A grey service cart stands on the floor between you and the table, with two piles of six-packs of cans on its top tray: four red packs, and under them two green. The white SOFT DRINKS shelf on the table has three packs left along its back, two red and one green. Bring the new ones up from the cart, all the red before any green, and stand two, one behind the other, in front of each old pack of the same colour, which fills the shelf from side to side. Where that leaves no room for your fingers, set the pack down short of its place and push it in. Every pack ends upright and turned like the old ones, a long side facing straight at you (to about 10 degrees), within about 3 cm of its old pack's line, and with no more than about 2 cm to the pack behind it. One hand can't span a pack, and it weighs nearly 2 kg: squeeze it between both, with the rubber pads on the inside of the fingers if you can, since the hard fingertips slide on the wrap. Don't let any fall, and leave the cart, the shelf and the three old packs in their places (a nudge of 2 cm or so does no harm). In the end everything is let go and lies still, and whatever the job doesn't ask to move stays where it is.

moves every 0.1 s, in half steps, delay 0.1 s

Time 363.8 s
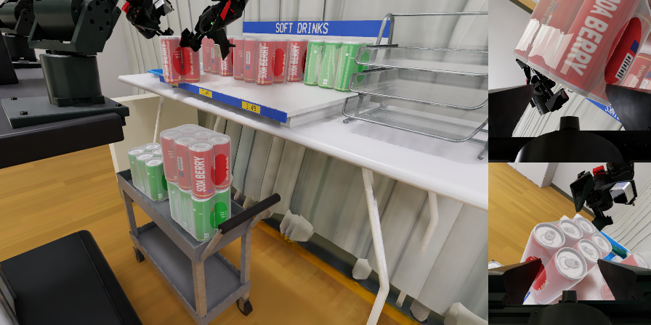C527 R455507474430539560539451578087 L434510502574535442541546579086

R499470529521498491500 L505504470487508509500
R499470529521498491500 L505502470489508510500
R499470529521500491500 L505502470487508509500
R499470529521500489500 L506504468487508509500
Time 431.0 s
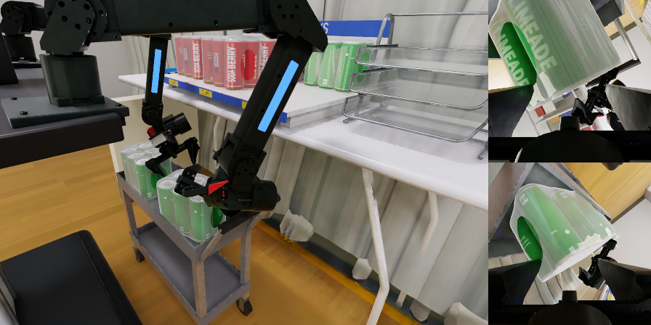C527 R475598389457548576417446487087 L456597418546541421585454526086

R424428516525502551500 L566406483488516450500
R424428516523504549500 L564408483488516450500
R424428516523504549500 L562408482487516452500
R424428516521504548500 L564408483487518452500
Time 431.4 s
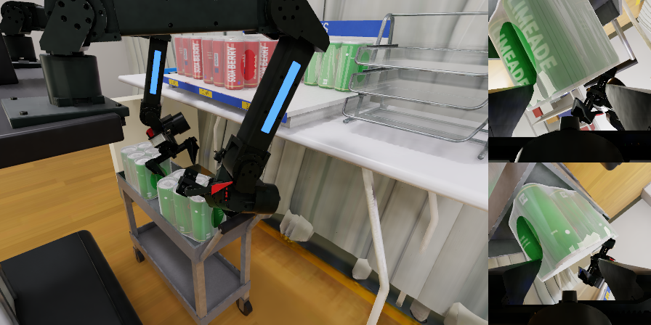C527 R475598389455547576418445485087 L456597419548541422584454528086

R424428516521506550500 L562408482489518452500
R424428516521506550500 L562408482489518452500
R424428516521506550500 L562410482489518452500
R424428516521506550500 L562410482489518452500
R424428516521506550500 L562408482489518452500
R425424521525506549500 L562402480485522451500
R426420523527508550500 L561396478481524450500
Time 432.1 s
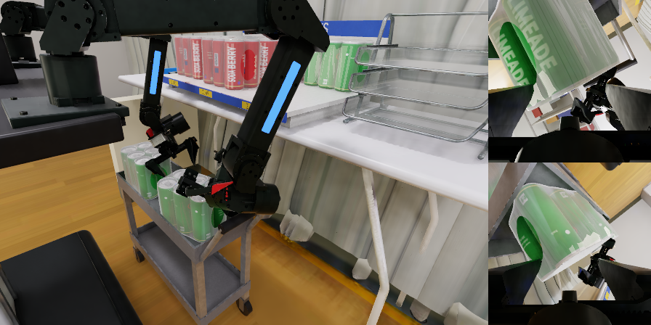C527 R475598389455547576417446485087 L456597419548540422584454528086

R428414526529508550500 L559390477479526450500
R429410528531508551500 L558384475477528449500
R428404526533508551500 L556380474479526450500
R426398525533506551500 L556376474477524449500
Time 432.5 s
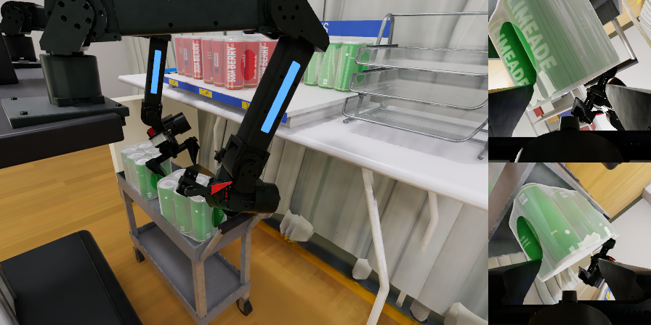C527 R475598389456547576417445486087 L456597419547541422585454527086

R426396525531506551500 L554374474477524449500
R424394525530508553500 L554374474479524450500
R423396522530508555500 L554374474479524450500
R423398522530506555500 L552376472479524450500
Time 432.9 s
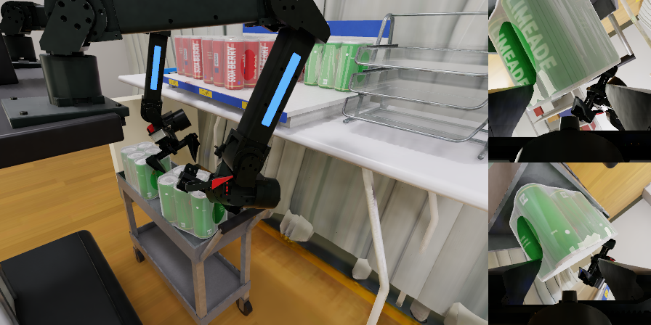C527 R476595389456547576417446485087 L457594419547540422584453527086

R423396522530506555500 L554376472479524450500
R424394523530508553500 L554376472479522450500
R424400523530508553500 L556382472479522450500
R423408522528508554500 L556388472481524450500
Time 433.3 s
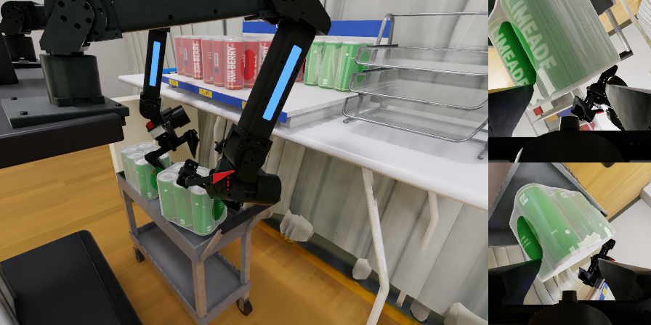C527 R476592389455547576417446485087 L456591419548540422584453527086

R423410522528508554500 L556390472481524450500
R423410522528508554500 L554392472481524450500
R423412522528508554500 L556392472482524448500
R423412522528508554500 L554392472481524450500
